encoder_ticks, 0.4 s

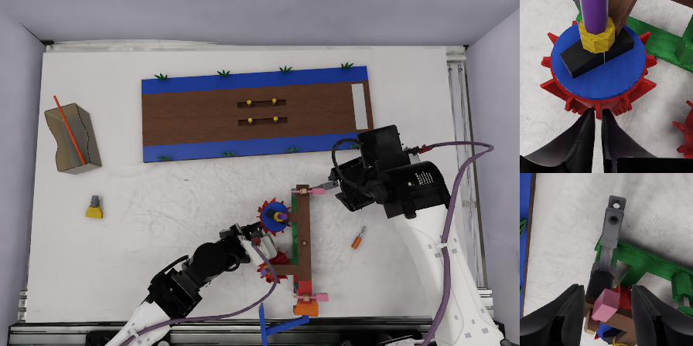R joints 14 111 103 -75 2 80, 376 -184 145, 16 0 -99, -90 -40 -14, 35. L joints -44 90 41 22 12 14, 287 -10 92, 48 -75 -45, -87 -48 -13, 3. Camera 310 -6 841, 13 -1 -99, 0 -100 1
2205,3308,3218,1198,2070,2960,35,1546,3069,2516,2295,2180,2204,3

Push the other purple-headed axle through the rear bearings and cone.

2203,3433,3325,1116,2043,3057,37,1546,3069,2516,2295,2179,2203,0
